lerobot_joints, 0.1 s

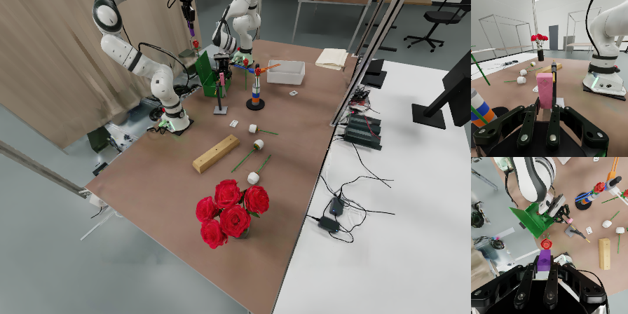R joints 38 -39 34 -110 21 74 5, -28 -165 522, -2 -5 -100, 91 -41 1, 29. L joints -42 22 -42 -132 149 136 -146, 144 -132 177, 43 -83 -37, -89 -45 -4, 28. Camera 871 -1132 882, -33 50 -80, 86 50 -5
{"right_j1.pos": 37.7, "right_j2.pos": -39.0, "right_j3.pos": 33.9, "right_j4.pos": -110.4, "right_j5.pos": 21.3, "right_j6.pos": 74.3, "right_j7.pos": 5.2, "right_grip.pos": 33, "left_j1.pos": -41.6, "left_j2.pos": 21.8, "left_j3.pos": -41.8, "left_j4.pos": -131.9, "left_j5.pos": 148.9, "left_j6.pos": 135.8, "left_j7.pos": -146.1, "left_grip.pos": 32}

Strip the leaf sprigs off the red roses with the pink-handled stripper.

{"right_j1.pos": 37.7, "right_j2.pos": -39.0, "right_j3.pos": 33.9, "right_j4.pos": -110.4, "right_j5.pos": 21.3, "right_j6.pos": 74.3, "right_j7.pos": 5.2, "right_grip.pos": 0, "left_j1.pos": -41.3, "left_j2.pos": 24.8, "left_j3.pos": -42.3, "left_j4.pos": -130.0, "left_j5.pos": 150.8, "left_j6.pos": 138.9, "left_j7.pos": -146.7, "left_grip.pos": 0}
